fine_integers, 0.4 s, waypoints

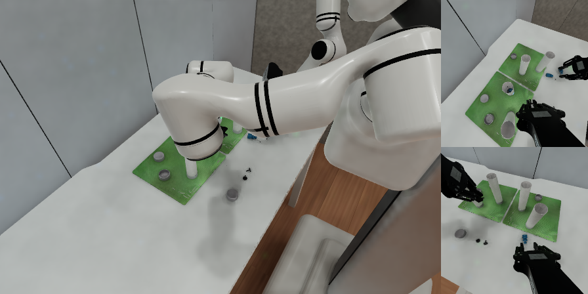R 303 -121 62, 41 16 -90, 37 -93 0, 35. L 380 64 115, 20 -30 -93, -84 -54 0, 13. Camera 22 571 747, 37 -57 -73, -84 -54 0
30263,-12126,6234,-29263,-5628,-6752,3488,37959,6360,11543,25684,-14000,4814,1337

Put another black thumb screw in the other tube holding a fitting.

30214,-12038,6341,-29130,-5747,-6862,3638,43571,6874,15343,25512,-13160,5928,0
